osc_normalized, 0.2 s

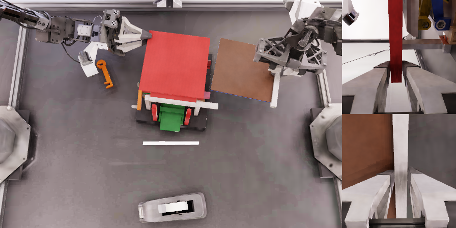R 150 -262 120, 0 1 -100, -23 -97 -1, 12. L 257 61 106, -13 -99 0, 0 0 -100, 12. Camera -161 14 798, 30 -2 -96, -1 -100 1

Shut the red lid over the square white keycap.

[0.005, 0.038, 0.003, 0.013, -0.004, -0.030, 1.00, 0.000, 0.000, 0.000, 0.000, 0.000, 0.000, 1.00]
